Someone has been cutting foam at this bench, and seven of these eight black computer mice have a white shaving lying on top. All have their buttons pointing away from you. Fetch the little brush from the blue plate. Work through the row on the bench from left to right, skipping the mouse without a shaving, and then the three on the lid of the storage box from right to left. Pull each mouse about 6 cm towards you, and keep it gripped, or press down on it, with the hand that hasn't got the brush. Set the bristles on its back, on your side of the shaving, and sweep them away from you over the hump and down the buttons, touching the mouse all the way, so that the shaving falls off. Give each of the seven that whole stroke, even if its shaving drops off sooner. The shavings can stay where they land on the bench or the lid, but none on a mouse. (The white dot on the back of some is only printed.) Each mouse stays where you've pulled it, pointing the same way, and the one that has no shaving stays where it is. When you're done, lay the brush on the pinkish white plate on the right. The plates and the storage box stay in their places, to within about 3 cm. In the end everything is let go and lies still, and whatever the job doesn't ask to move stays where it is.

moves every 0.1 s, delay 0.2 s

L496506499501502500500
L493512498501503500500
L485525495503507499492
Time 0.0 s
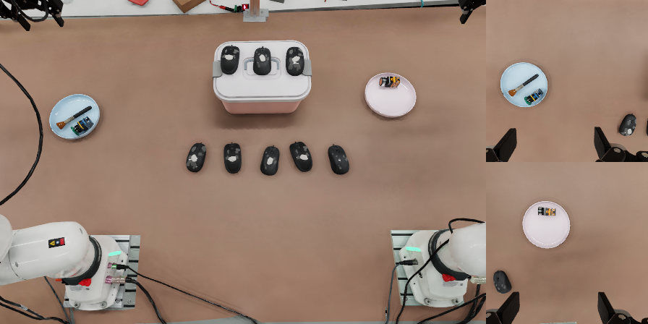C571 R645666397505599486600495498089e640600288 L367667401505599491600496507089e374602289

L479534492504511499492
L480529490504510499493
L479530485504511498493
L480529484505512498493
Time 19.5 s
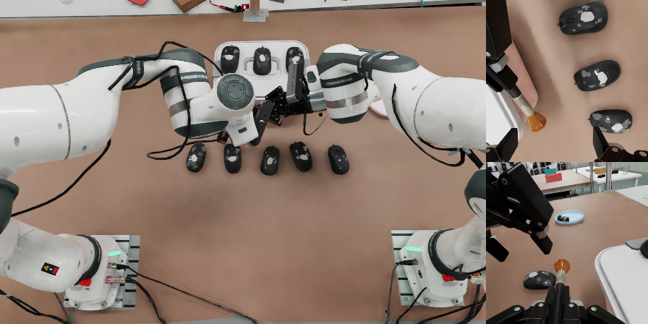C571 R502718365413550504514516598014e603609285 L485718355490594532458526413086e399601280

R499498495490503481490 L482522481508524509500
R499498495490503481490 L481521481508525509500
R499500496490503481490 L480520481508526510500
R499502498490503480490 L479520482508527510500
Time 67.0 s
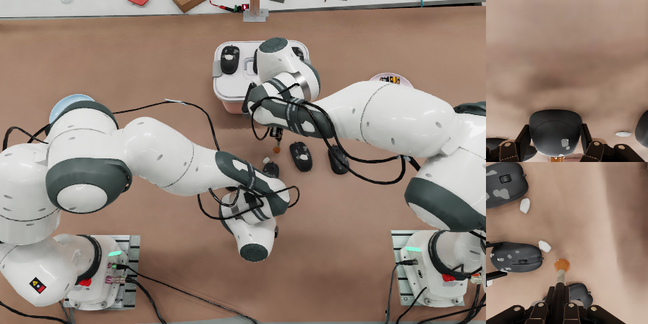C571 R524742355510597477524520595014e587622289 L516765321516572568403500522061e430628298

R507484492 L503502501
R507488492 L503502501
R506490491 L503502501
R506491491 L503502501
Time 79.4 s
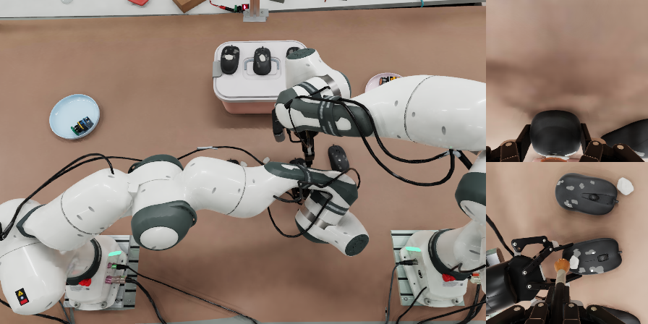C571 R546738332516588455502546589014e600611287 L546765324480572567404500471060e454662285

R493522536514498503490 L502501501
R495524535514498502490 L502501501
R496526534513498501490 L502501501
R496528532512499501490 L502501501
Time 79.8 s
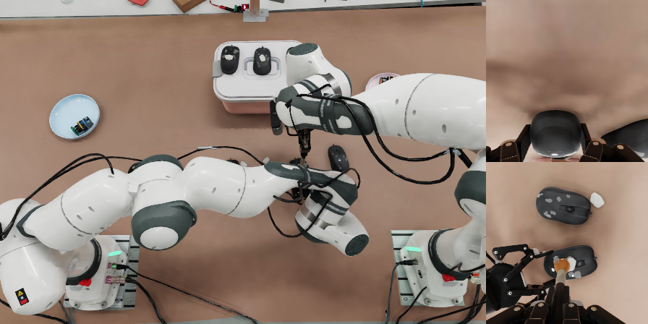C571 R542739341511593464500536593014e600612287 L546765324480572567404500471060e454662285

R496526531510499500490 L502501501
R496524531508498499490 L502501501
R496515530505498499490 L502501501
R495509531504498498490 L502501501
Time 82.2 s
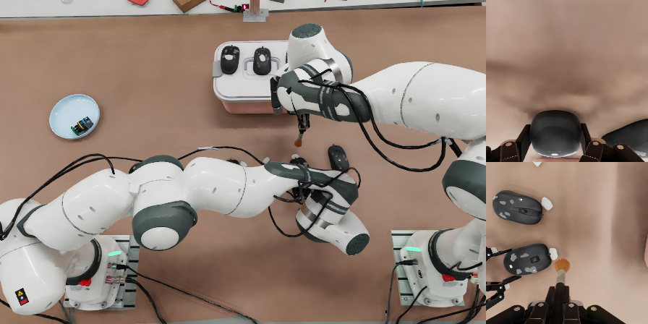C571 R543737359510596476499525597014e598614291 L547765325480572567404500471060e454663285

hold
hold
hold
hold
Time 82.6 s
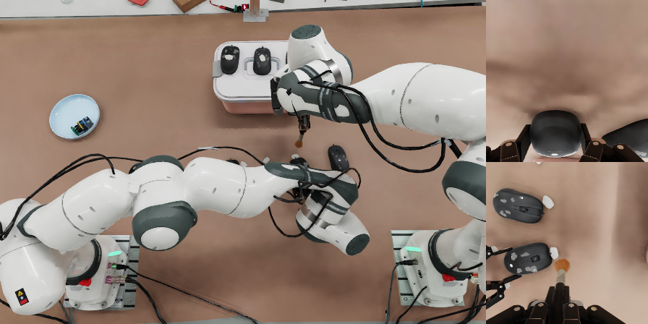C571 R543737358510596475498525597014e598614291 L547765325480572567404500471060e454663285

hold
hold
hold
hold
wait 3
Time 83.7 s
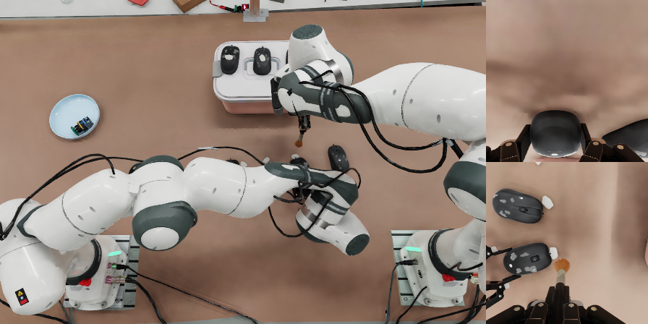C571 R543736359510597476498524597014e600613290 L547765325480572567404500472064e454663285

R503441499502502502490 L499460501501500500509
R504432498502503502490 L499440501
R504427500502503502490 L497422509502502501500
R505428502502503502490 L491411517502503501500
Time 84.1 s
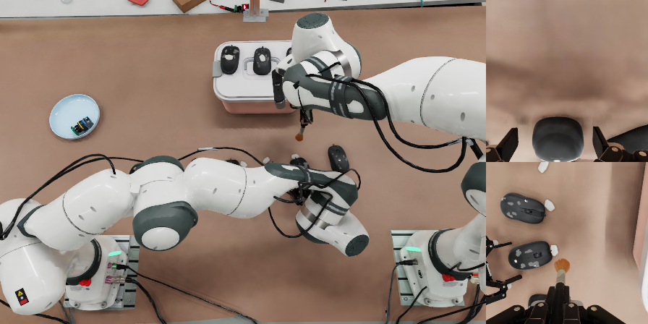C571 R543723361507598480497520598014e606609287 L549764324482573566404501473086e453661285

R504449502 L486430516
R504456508501503501490 L478437527501502502500
R504459514502503500490 L474443537501502503500
R504463519502502499490 L474448541501503503500
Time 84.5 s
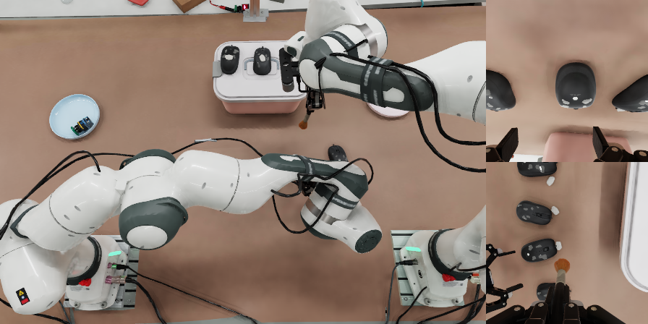C571 R544705361502598483497517598014e615604284 L552744329486571569403503477086e450652286

R503466521502502499490 L476449541501503502500
R503470522501502499490 L477451538501503502500
R502479516 L479462524501502502500
R503484520500501499490 L480464523501503502500
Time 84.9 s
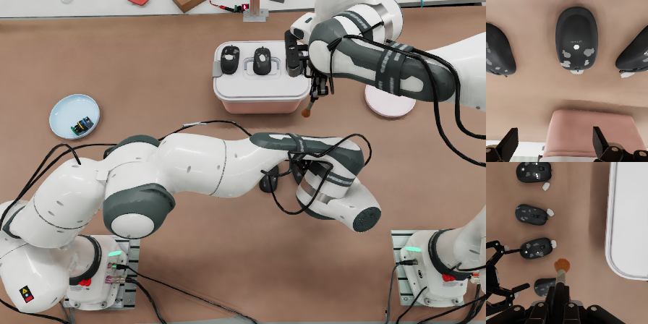C571 R545695367500599486498514599014e617603284 L550733342487570570402502481086e446645290

R503488524501501499490 L481465525502503502500
R504489529 L481462532502504502500
R502493524 L481467526502503501500
R502495530500500499490 L480467532503503501500
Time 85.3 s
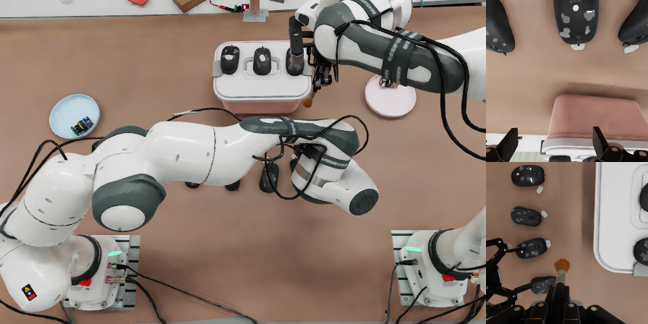C571 R547690372498599488500512599014e617603285 L549726349489570571401501484086e442641293

R500498536501500500490 L480468535503503501500
R500499542 L480467541504504501500
R497501535 L482471533504503501500
R497502538500500501490 L481472536504504502500
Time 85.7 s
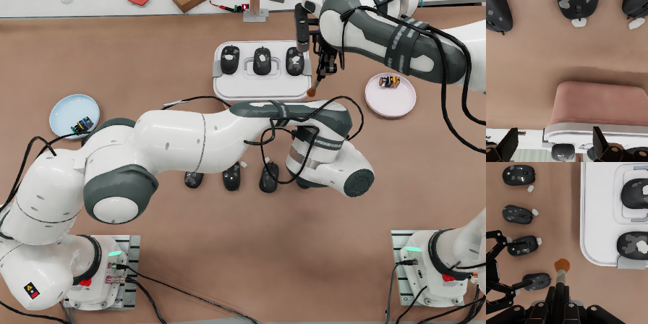C571 R550688380497600491500509600014e616604286 L548721359492570571401501488086e439639296

R496503540500500501490e478519527 L481474539505504502500
R497503545500500502490 L482473544505504502500
R495503537 L482476535505503501500
R495506539500500502490 L483477537504503501500
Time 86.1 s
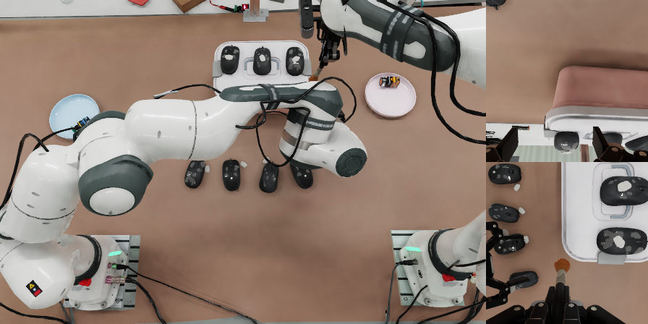C571 R552687390496600494501506600014e613606290 L546718370495569572400501492086e437638299

R495508540 L484478540504503501500
R495510545500500502490 L484478546505504501500
R494510536 L486478538504502501500
R495512537499499502490 L487480540504502501500
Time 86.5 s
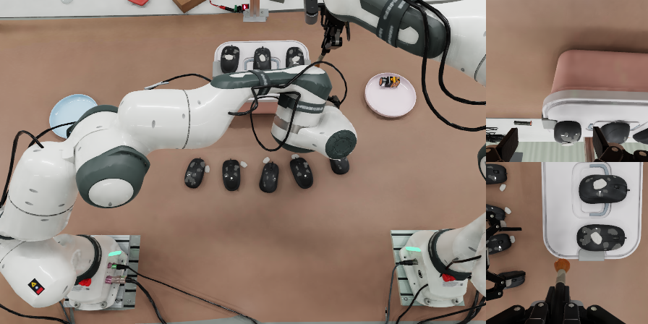C571 R554687400494600496502504600014e611609295 L544716381498568573400501496086e434638302

R494513536499499502490 L489482540504502501500
R493513537 L491484541504502501500
R492512531499499502490 L492487535503501500500
R491513527 L493489532502501500500
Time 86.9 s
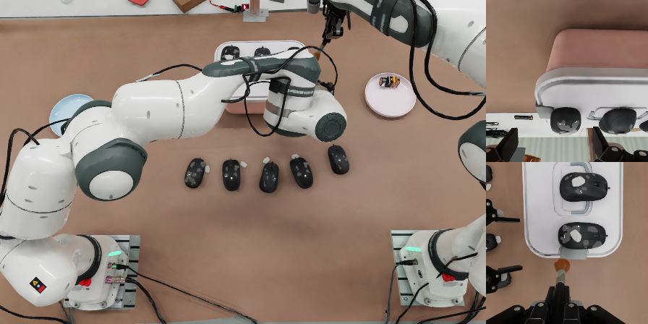C571 R556689410493600499503502600014e608613301 L542714391500567575400500499086e432638305

R490514522 L495489528
R490513519 L495488526503501500500
R491513517498499501490 L495488524
R491512515 L495488521
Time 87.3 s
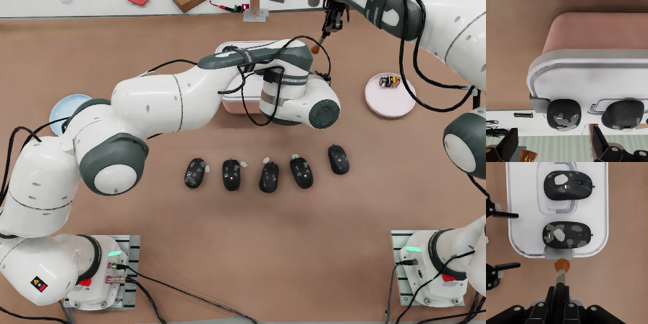C571 R556691416493600500503500600014e606617305 L541715399501566575400500501086e432640307

R490511511498499502490 L495487517
R490510511497498502490 L495487516
R490510511497498502490 L495486516
R490511512498498502490 L495486517
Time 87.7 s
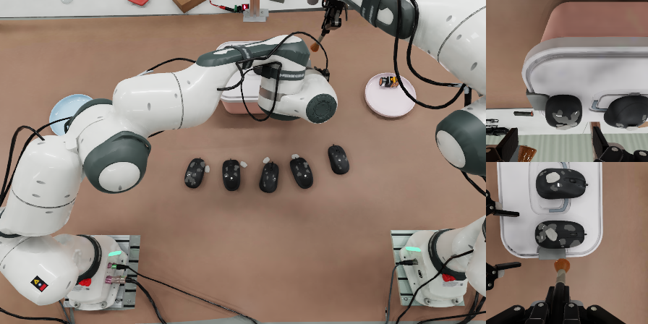C571 R556692419493600501503500600014e605619307 L541715402501566575400500502086e432642309

R491512511497499502490 L494486517502500500500
R490512508497499502490 L495487514
R490510507497499502490 L495487512
R490509505497498502490 L495487509
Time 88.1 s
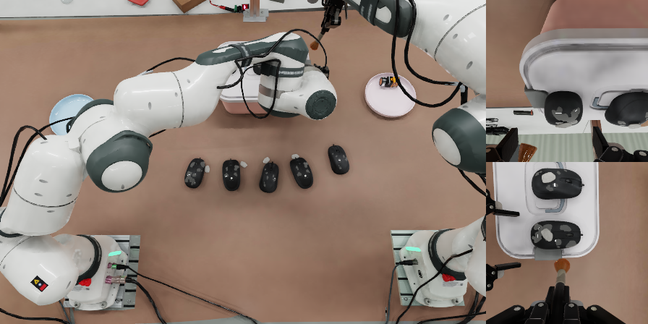C571 R557693421492600501504499600014e605620309 L541715405502566575400500502086e432643309

R490508504497498502490 L495486508
R490508504497498502490 L495486507
R490508503497498502490 L495486507
R492507505 L495487506
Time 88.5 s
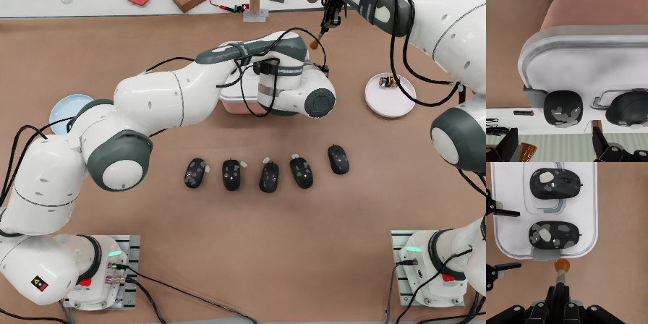C571 R556694421492600500503500600014e605622310 L541715405502566575400500502086e432644309

R494503505 L495490504
R495498504 L495493501
R496494502 L496495499
R498493500 L497498498
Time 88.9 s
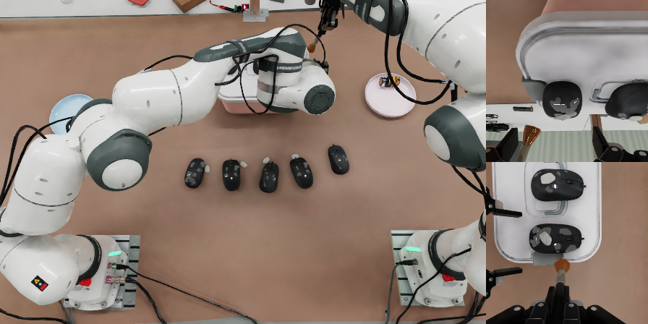C571 R555697422491600498502502600014e604624312 L540712407502565576400501502086e432644310

R500495499 L497500497
R501498498 L497502497
R502500498 L497502497
R502501498 L497501497
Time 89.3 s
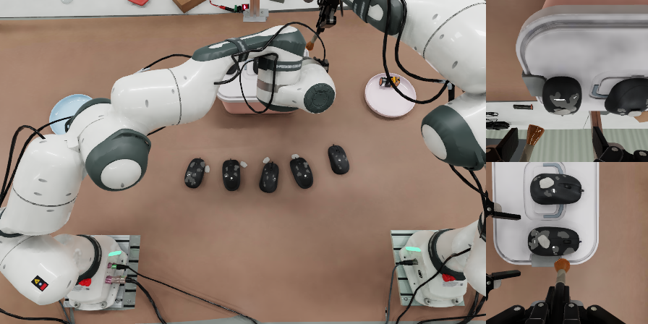C571 R554695423491600498501502600014e603625313 L540712408502565576400501502086e432643310

R501500498 L498500498
R501500497 L498499499
R501501497
R501501497
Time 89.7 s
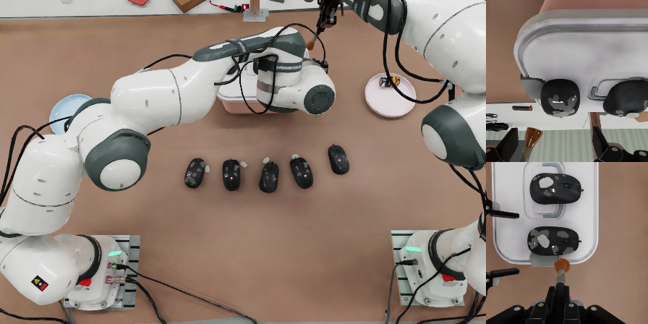C571 R554695423491600499501502600014e604625313 L539712407501565576400500502086e431643309

R501500497
R500499498
R500498498
R500498498
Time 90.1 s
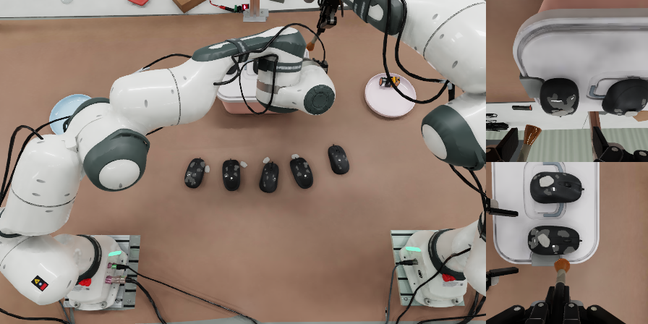C571 R554696423491600498502502600014e604625312 L539712407501565576400500502086e431642309

R500498498
hold
hold
hold
hold
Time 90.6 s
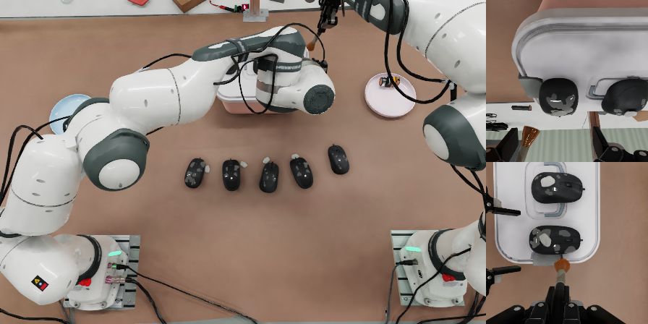C571 R554695422490600498502502600014e604624312 L539712407501565576400500502086e431642309

R500501502
R500501503
R500501503
R500501503
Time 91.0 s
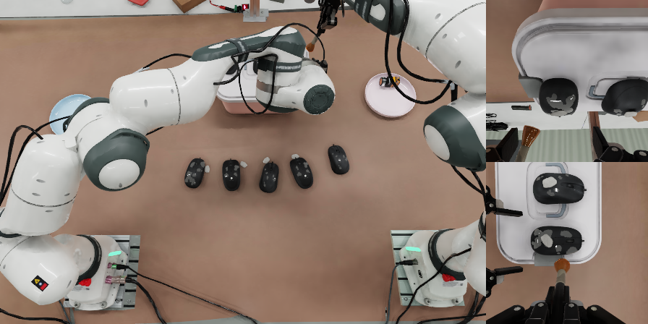C571 R554695422490600498502503600014e604624312 L539712407501565576400500502086e431642309

R500501502
hold
L501506502
L500511505
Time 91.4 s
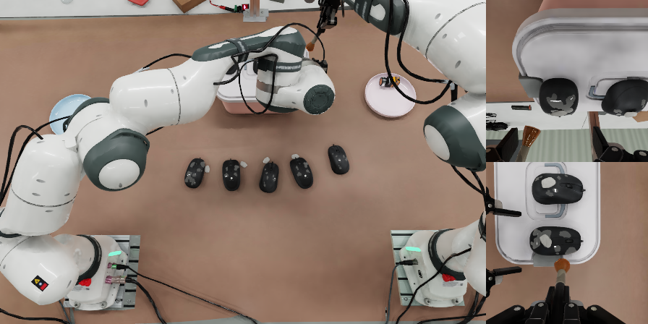C571 R554695422490600498502502600014e604624312 L539712407501565576400500501086e431642310

L500520509
L500529513
L501533515500501500500
L503532515
L505525514
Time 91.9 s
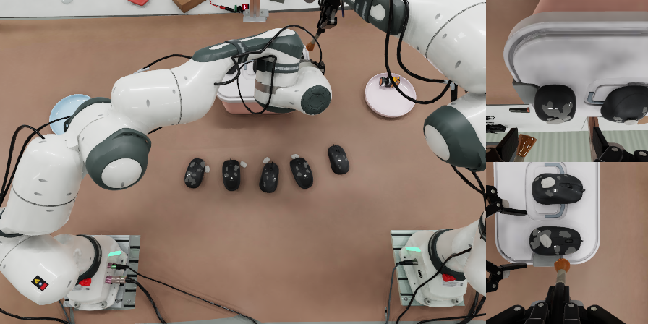C571 R554695422490600498502502600014e604624312 L537718409501565576400500501086e431644310

L507517512
L508509511
L508504510
L508501509
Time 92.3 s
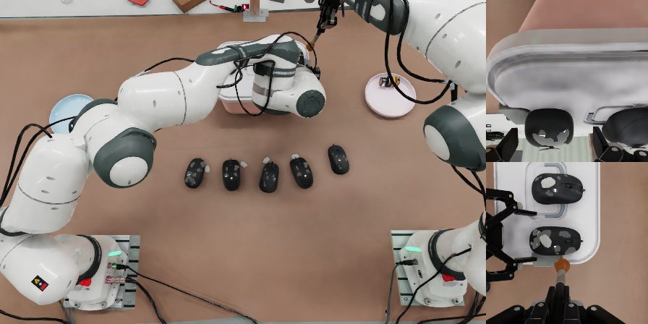C571 R554695422490600498502502600014e604624312 L536725410501566575400499502086e432647312

L508500508
L508500508
L507501507
L506500505
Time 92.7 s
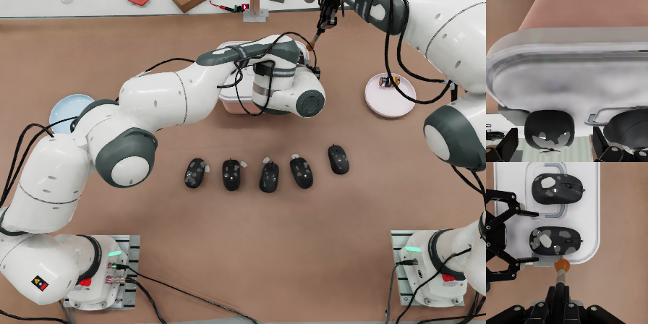C571 R554695422490600498502502600014e604624312 L537725411501565576400499502086e432649312

L505499503
L503498501500501500460
L501498500500501500460
L499499500500501501460
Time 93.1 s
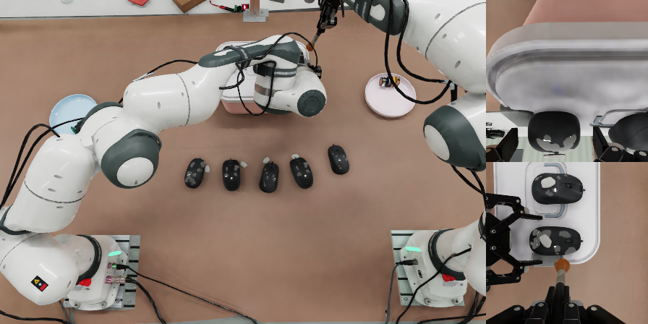C571 R554696422490600498502502600014e604624312 L539726413502565576400501502086e433651312

L499499499500501501460
R498497496499501499490 L498500499500501501460
R495496492498501500490 L498500499500501501460
R489493482494501500490 L498499495500501501460
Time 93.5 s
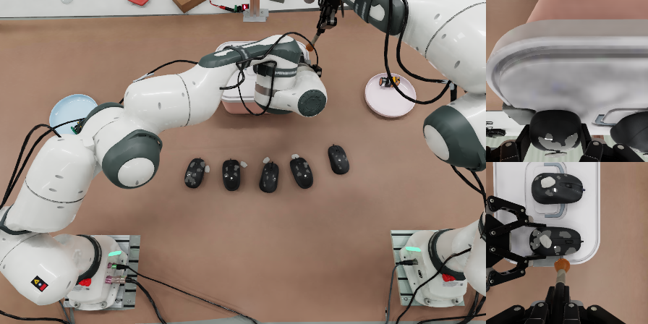C571 R554696422490600498502502600014e604624312 L539725413502564577400501502060e434651312

R485490473491501500490 L498499490
R479489464486501500490 L498499480
R474490459483501501490 L497499471
R472495461483501501490 L495499463
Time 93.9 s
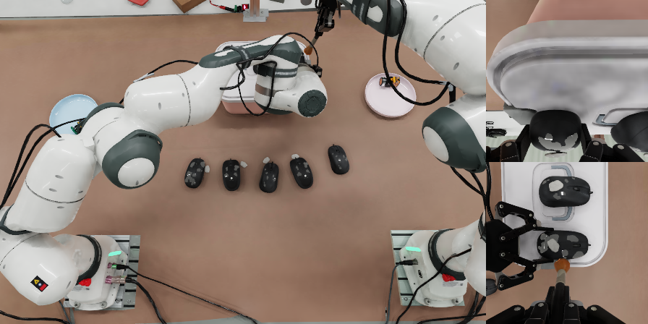C571 R551695416492599492502508600014e603624312 L540725412503564577400501503060e434651312

R474500466485501502490 L492499458
R479503473488501502490 L488500460
R483503477490501502490 L485500464
R487503478492501502490 L483501474500497501490
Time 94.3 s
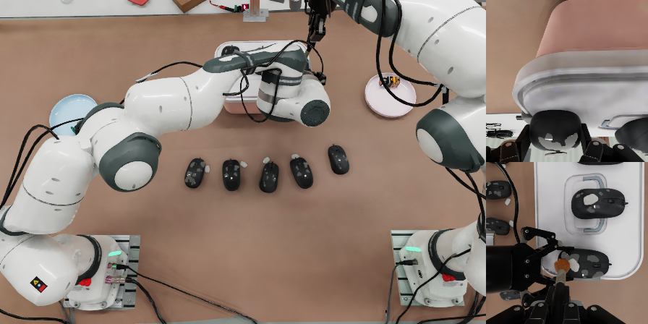C571 R543695405492597479502521598014e601626312 L543725404504564576400501505060e434648310

R489503477494501502490 L483502483500497501490
R492506478496501502490 L484502489500497500490
R494509478496501502490 L484502492500497500490
R496511482497501503490 L485502493500497500490
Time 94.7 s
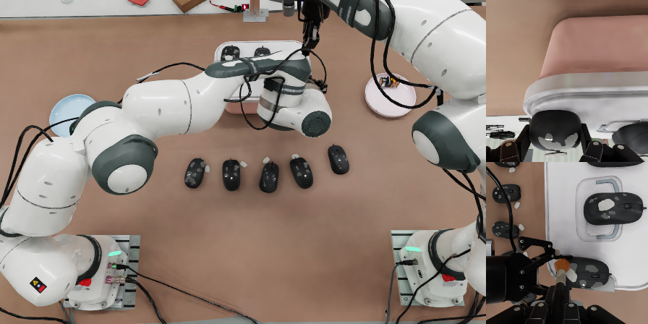C571 R541697401493597475502525597014e600627312 L542725399504564577400500505060e434645308

R498511484497501503490 L485501493499497501490
R498513485497501502490 L485502493499497501490
R498513486497501502490 L486502493
R497511487497500502490 L488502494
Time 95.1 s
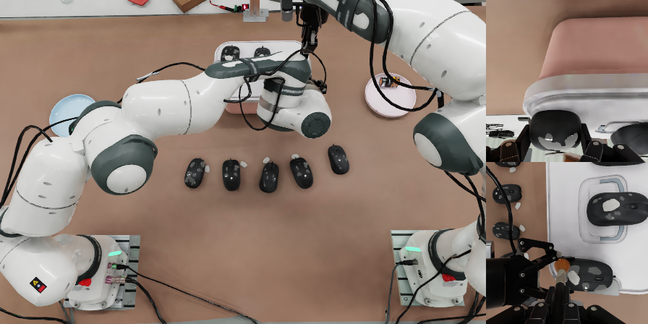C571 R540699400492597475503525597014e600626311 L542725399504564577400501504060e433644308

R498506490497500502490 L491502495
R500503495497501502490 L493502497
R502502500 L495502498
R504502507499501501490 L497502499
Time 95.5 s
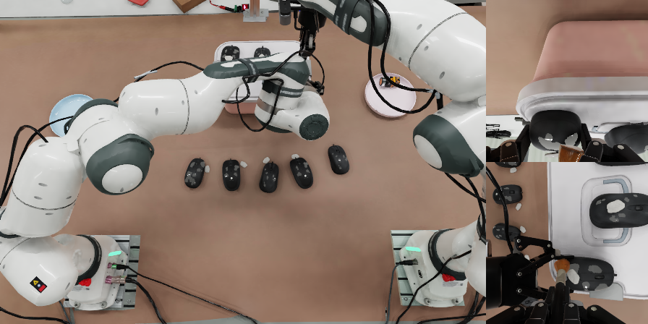C571 R539700398492596475502526597014e599626311 L539725397503564577400500503060e432642308

R504501513501501501490 L499502499
R504502521503501501490 L500502499
R502503527506501501490 L501502498
R501506532509500501490 L502502498
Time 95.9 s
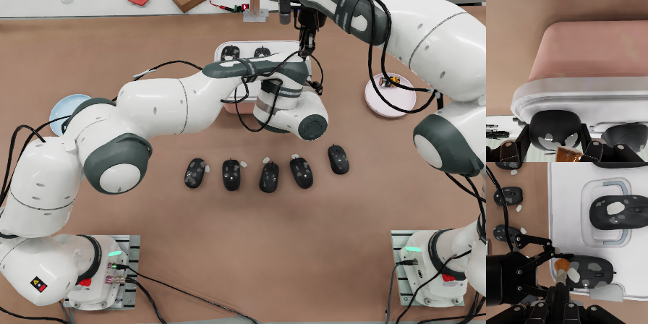C571 R539700399491596475503525597014e600626311 L538725398502564577400500502060e432641308

R500510534511500500490 L503502498
R503513534512499499490 L503502498
R506516532513499498490 L503502498
R508518529511498498490 L503502499
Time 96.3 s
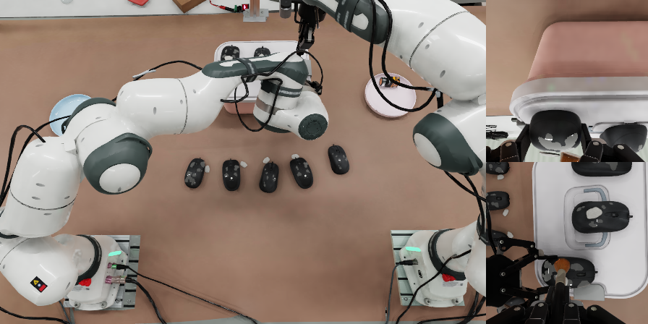C571 R538700408488598485504516599014e599627311 L538725397501564577400500502060e432641308

R509517525510498498490 L503502499
R509518523507498498490 L503502499
R509518523504498498490 L503502499
R507510522502498498490 L502502500
